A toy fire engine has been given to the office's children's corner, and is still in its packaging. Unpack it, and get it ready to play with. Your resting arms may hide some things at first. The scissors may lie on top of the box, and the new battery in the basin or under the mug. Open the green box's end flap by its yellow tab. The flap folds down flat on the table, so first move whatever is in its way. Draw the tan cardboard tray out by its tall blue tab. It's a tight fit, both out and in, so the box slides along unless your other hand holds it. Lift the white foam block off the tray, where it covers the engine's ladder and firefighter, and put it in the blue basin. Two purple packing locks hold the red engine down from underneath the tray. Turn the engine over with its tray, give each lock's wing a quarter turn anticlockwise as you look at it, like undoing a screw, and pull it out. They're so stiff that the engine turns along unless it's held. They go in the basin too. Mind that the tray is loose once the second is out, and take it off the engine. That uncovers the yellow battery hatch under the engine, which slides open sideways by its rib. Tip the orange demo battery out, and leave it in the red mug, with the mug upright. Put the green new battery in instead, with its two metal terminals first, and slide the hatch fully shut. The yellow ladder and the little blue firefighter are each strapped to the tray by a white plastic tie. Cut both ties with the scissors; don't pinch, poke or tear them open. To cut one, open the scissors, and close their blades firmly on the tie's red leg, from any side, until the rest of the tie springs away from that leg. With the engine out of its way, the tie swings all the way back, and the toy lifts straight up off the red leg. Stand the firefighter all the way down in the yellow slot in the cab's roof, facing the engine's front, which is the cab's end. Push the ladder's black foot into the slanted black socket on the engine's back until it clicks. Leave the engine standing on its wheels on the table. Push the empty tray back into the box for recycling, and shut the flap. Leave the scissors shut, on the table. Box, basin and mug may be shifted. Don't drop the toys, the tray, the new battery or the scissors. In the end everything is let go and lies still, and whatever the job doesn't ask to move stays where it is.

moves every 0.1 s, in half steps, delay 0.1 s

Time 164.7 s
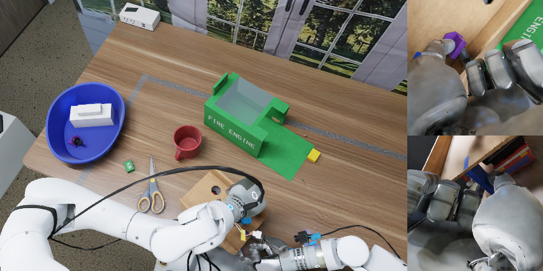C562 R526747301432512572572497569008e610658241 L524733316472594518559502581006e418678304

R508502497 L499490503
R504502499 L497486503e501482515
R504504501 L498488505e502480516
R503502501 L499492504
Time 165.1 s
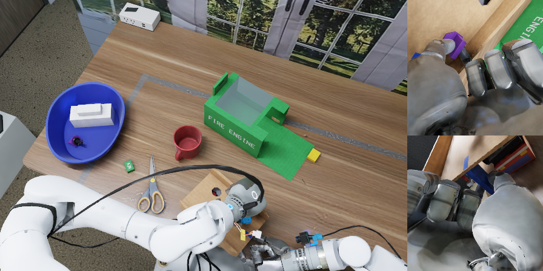C562 R527747300431512571572497570008e610658241 L524731316472594518559502581006e418677305

hold
hold
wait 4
L499498496
L499494492
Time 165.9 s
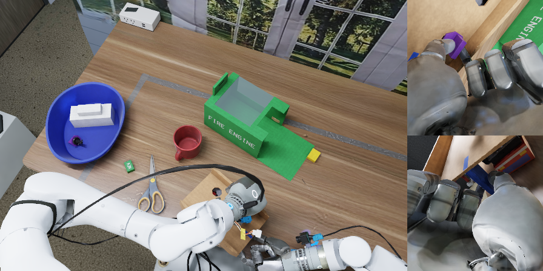C562 R527747300431512571572497570008e610658241 L524731316472594518559502581006e418676306

L502486495
L504480499
L507470502e509478520
L507466502e511474524
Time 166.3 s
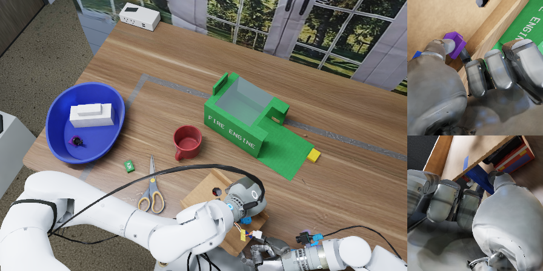C562 R527747301431512572572497569008e610658241 L523728315471594517558503581006e419674307

L510454503
L511444507
R501502496 L512456510
R503506497 L513470512504500494498
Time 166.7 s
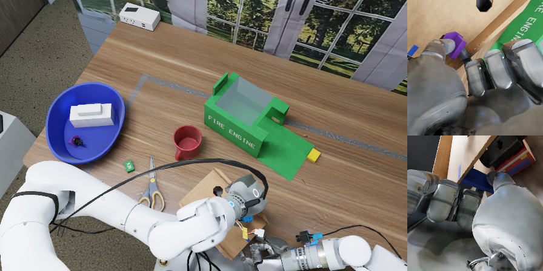C562 R526746302431510572572497569007e610658241 L523723314469594516559505581006e420671310

R506512492 L512478510504500494498
R506512492 L512480510504500494498
R506512492 L512480510504500494498
R506512492 L513482512504500494498
R506512492 L513482512504500494498
R506512492 L510482511505500496498
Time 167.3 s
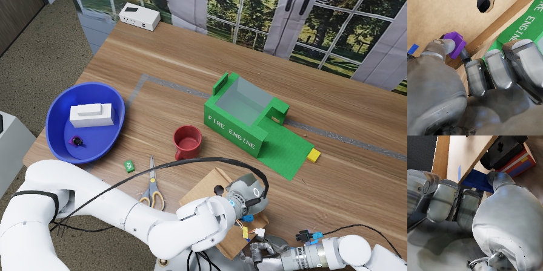C562 R527746302432510572572497569007e610658242 L523723314470594516559505581006e420671310

R506512492 L510482511505500496498
R506512492 L511482513504500494498
R506512492 L511482513504500494498
R506512492 L510482511505500496498
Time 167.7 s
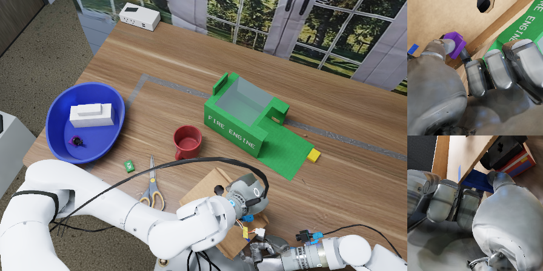C562 R527746302432510572572497569007e610658242 L523722314470594516559505581006e420671310

R504512492 L510482511505500496498
R504512492 L510482511505500496498
R506512492 L510482511504500494498
R506512492 L511482513504500494498
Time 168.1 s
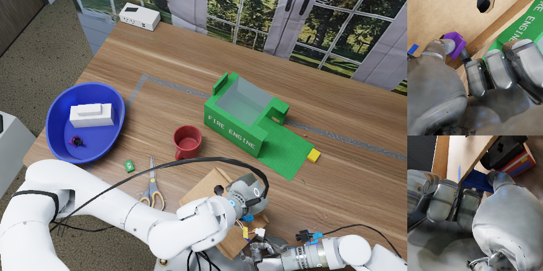C562 R526746302431510572572497569007e610658242 L523722314470594516559505581006e421671310

R506512492 L513492506505500496498
R506512492 L515500501505500496498
R505512490 L515504499
R501508491 L511506496
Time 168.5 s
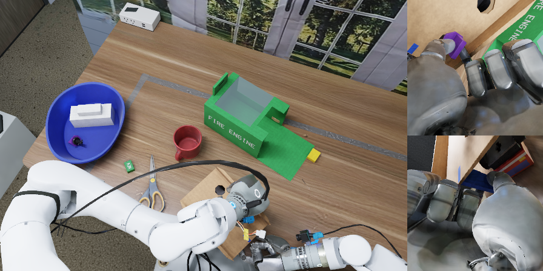C562 R527747302432512572572497569006e610658241 L524723313470594517559504581006e421671310

R500504494 L511502500e508488512
R499502496 L511502500e512484515
R499500496 L508506499
R499500496 L508512497
